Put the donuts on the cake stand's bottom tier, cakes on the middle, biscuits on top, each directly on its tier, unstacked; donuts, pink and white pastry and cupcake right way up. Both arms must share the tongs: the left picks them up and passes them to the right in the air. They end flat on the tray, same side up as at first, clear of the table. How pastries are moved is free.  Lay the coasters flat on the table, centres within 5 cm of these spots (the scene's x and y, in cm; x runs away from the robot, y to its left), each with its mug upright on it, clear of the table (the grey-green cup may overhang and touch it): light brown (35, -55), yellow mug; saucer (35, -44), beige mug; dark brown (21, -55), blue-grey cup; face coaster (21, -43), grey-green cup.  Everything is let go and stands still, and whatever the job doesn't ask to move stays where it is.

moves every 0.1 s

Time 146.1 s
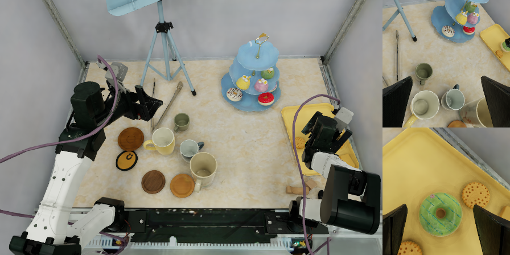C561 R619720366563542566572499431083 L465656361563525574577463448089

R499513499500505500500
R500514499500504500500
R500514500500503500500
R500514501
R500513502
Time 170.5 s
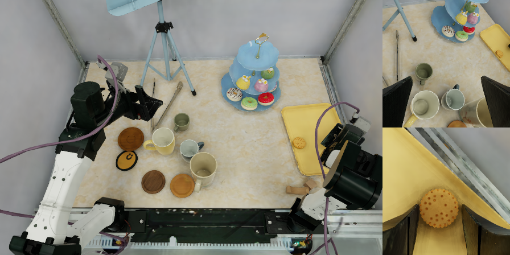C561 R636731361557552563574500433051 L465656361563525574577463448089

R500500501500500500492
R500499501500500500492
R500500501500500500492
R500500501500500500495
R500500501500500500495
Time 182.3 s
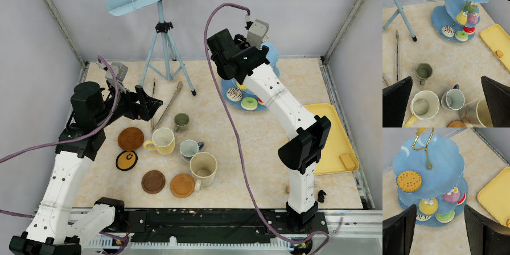C561 R546660402557537574580498439059 L465656361563525574577463448089

R519512466498508502500
R524515468498509503500
R530521465497511503500
R526515471497510502500
R529516474498510503500
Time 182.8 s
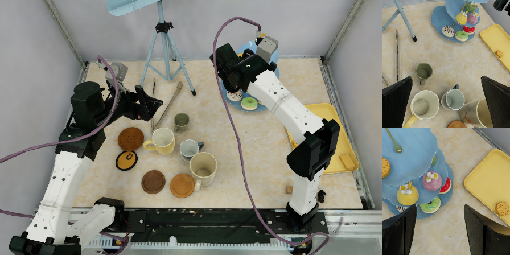C561 R553668392563541566573498431059 L465656361563525574577463448089

R532520476497511503500
R538527474496512504500
R530519479497510504500
R528521480497510505500
R526524480497509506500
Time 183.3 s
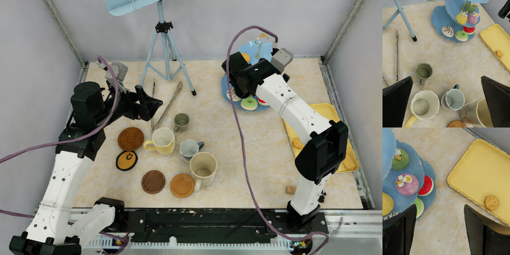C561 R564676386571544555562498422059 L465656361563525574577463448089

R531531477495511507500
R525524481496509507500
R524522483498509508505
R524523482498509508505
R530528478497511508500
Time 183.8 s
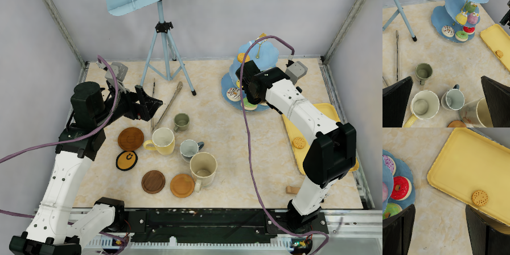C561 R575685381575549545553497415063 L465656361563525574577463448089

R524522482498509507500
R524521481499510507500
R525520480499511507500
R526520478499511506500
R529520475499513506500
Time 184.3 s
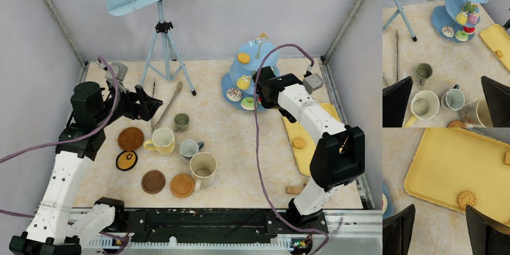C561 R588693374579553531538497408063 L465656361563525574577463448089

R526520473499514506500
R523520472499515507500
R520521472499516507500
R514522473498514506500
R510522474498513506500
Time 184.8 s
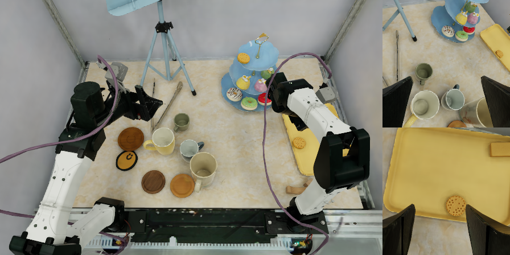C561 R597700368581556518521501402063 L465656361563525574577463448089

R506525475497510505500
R505528477496509505500
R503530480496507504500
R501529486497505504500
R499524489497503503500
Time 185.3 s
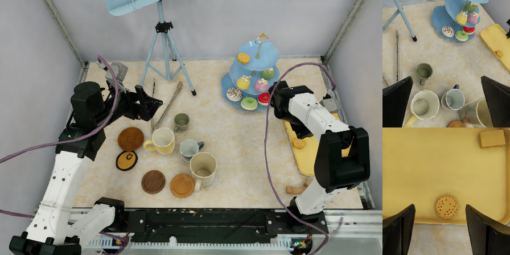C561 R600707364580558511512502401063 L465656361563525574577463448089

R498523491496502503500
R498523492496501502500
R498521491495501502500
R499521491495501502500
R499518492496501502500
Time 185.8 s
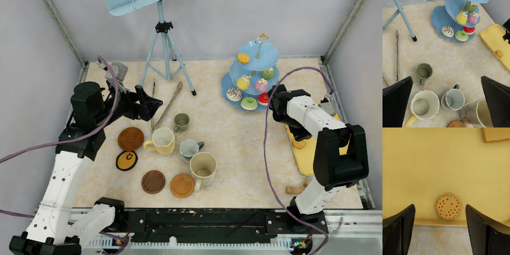C561 R600712364580559511511503401063 L465656361563525574577463448089

R499518491496501502500
R499519490495501502500
R499520490495501502500
R499519490495501502500
R499516490495501502500
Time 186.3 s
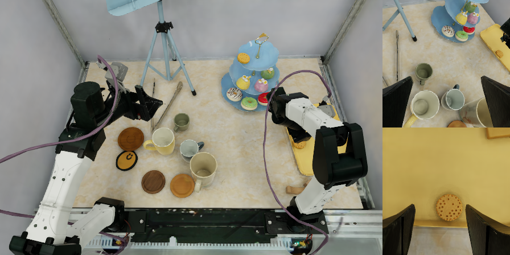C561 R600715364580559511511503401063 L465656361563525574577463448089

R499512490495501502500
R499511490495501502500
R499510489494501502500
R499510488494501502500
R499510488494501502500
R499510488494501502500
R499510488494501502500
R499510488494500502500
R499510488494500502500
R499510488494500502500
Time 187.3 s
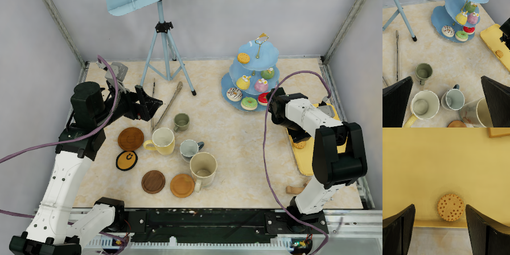C561 R600716365580559511511504401063 L465656361563525574577463448089

R499509488494500502500
R499509488494500502500
R499507489494500502500
R499506491495500501500
R499505491495500501500
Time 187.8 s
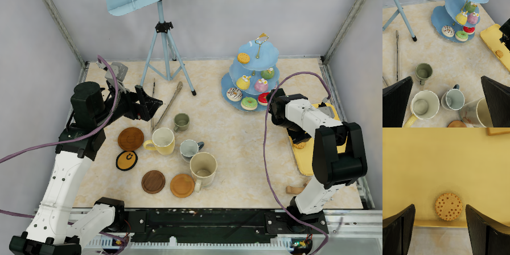C561 R600717364580560510511503401063 L465656361563525574577463448089

R500505491495500501500
R500505491495500501500
R500505491495500501500
R500505491495500501500
R499505491495500501500
R499505492495500501500
R500504493496500500500
R500503494496500500500
R500503494496500500500
R500503494497500500500
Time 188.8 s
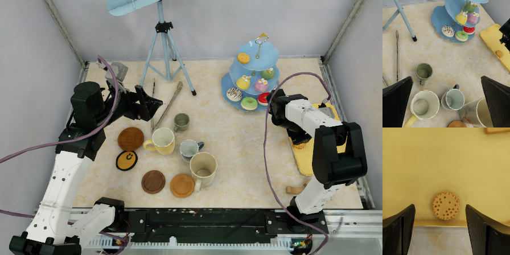C561 R599717363579560509511501401063 L465656361563525574577463448089

R500503495497500500500
R500502495
R500502496
R500502496
R500504495497500498500
R500506495498500497500
R500509495498500495500
R501510495499500493500
R501508498500500492500
